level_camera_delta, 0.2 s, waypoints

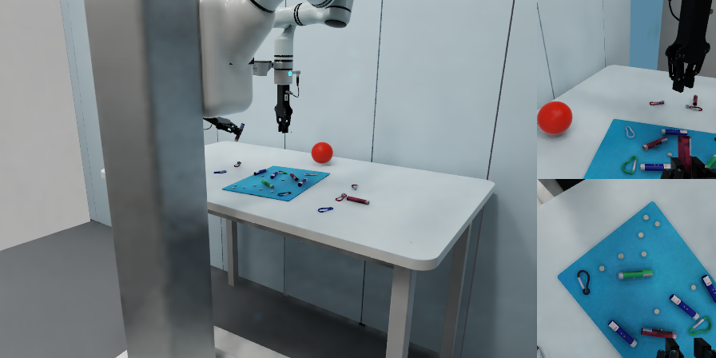R 45 213 1289, 0 100 0, -37 0 93, 22. L -104 237 1375, 88 42 -23, -24 -2 -97, 12. Camera 390, 0 28 96, 100 1 0

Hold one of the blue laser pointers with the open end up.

R534536493500457500501 L483512534511513527488
